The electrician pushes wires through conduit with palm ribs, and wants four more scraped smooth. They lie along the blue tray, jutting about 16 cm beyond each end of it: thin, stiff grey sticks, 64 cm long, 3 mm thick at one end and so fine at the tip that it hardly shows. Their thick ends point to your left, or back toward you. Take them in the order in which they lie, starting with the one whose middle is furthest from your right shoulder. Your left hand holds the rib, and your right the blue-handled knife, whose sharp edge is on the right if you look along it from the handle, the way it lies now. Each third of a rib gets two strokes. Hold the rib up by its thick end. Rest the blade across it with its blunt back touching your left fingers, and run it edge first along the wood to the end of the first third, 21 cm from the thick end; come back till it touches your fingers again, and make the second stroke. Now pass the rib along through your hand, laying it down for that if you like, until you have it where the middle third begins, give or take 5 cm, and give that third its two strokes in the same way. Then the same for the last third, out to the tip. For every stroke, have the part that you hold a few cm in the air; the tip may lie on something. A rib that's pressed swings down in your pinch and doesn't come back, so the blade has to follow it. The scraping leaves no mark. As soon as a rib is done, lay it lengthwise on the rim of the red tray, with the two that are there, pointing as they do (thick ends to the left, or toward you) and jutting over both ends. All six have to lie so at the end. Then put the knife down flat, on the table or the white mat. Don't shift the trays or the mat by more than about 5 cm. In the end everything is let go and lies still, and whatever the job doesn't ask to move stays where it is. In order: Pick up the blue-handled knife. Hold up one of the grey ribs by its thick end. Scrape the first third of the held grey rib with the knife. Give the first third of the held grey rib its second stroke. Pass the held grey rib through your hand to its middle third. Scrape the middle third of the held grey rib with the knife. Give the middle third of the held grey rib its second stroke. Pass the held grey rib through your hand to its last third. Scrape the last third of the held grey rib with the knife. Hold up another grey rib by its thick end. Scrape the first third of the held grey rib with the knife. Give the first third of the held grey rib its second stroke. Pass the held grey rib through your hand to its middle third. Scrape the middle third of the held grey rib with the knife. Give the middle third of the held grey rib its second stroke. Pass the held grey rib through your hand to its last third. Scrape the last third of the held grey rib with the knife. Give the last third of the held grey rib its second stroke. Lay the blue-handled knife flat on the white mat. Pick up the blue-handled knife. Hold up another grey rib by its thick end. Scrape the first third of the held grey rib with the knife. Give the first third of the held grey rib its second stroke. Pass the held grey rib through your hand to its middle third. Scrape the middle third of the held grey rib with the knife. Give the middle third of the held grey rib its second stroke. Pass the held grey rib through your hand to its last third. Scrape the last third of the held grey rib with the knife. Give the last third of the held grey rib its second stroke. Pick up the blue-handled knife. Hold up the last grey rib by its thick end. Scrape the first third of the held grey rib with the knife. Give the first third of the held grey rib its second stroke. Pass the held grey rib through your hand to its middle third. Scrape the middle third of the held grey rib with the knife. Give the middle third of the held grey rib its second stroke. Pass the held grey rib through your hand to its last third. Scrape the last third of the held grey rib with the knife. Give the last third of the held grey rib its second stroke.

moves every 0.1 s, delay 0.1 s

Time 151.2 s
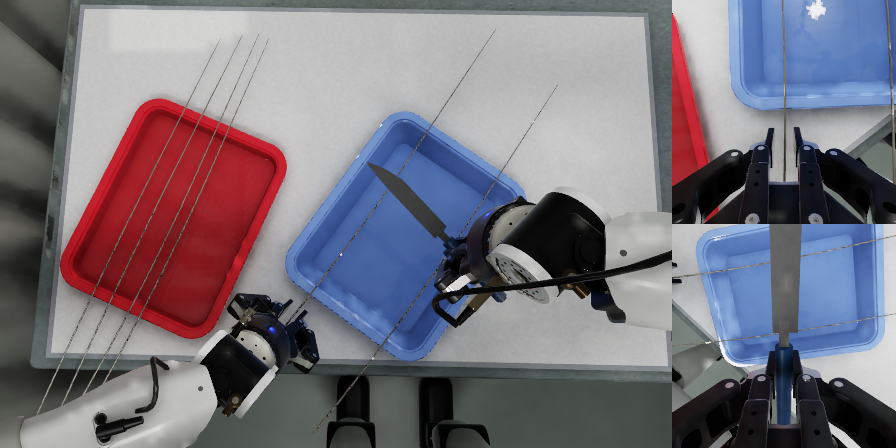C581 R530657262486599505572507569016e606600243 L489699248517593531421495561022e421622208

L523498532495499505500
L523497531495499504500
L522498529495498504500
L520500526496498504500e530507522
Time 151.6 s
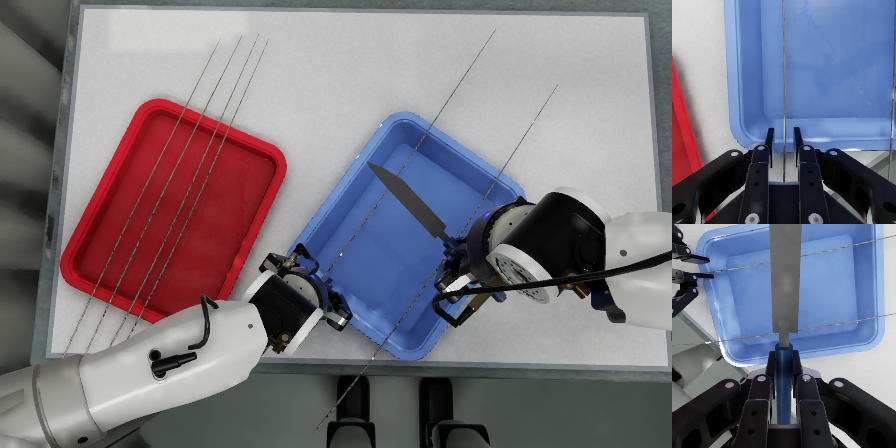C581 R530657262486599505572507569016e606600243 L496699257511597524420494560022e431624218

L518500522497499503500e527506517
L514501517497499502500
L509500512
L508501510498500501500
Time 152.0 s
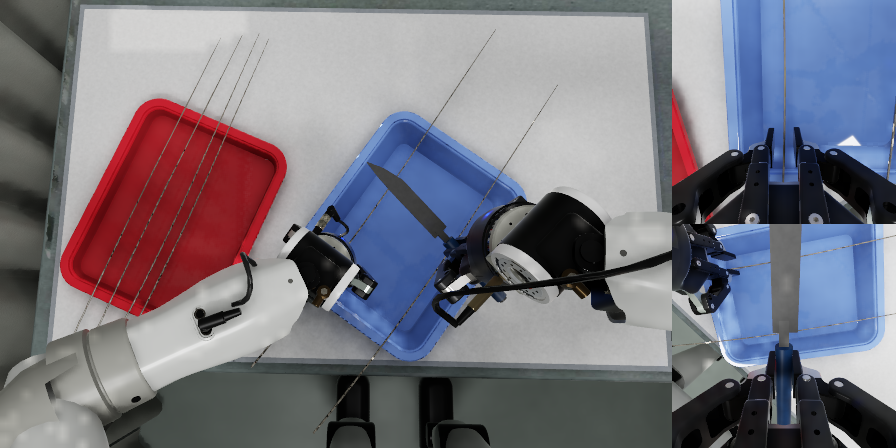C581 R530657262486599505572507569016e606600243 L501699265506598519419494559022e441626225

L506502508
L506502508499499501500
L504502506498499501500
L505501506
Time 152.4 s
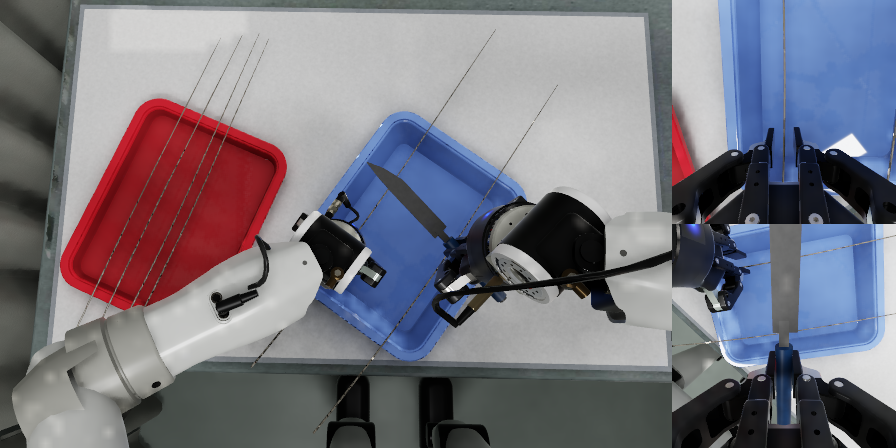C581 R530657262486599505572507569016e606600243 L504701268505599516419494559022e446626228

L504501506499499501500
L504501506
L504501505499500501500
L502501502
